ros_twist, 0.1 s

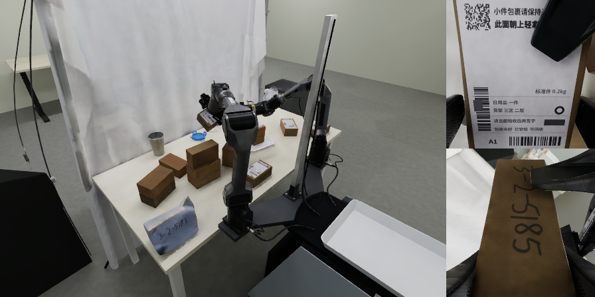R 349 32 307, 47 88 3, -58 28 76, 54. L 357 100 315, 58 -29 -76, -81 -13 -57, 98. Camera -414 759 815, 60 -57 -56, -69 -73 0

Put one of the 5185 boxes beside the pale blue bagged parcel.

right_twist: {linear: {x: -0.002, y: -0.007, z: -0.003}, angular: {x: 0.03, y: 0.02, z: -0.02}}
right_gripper: {position: 0.042}
left_twist: {linear: {x: 0.002, y: -0.001, z: -0.006}, angular: {x: -0.02, y: 0.02, z: 0.02}}
left_gripper: {position: 0.068}
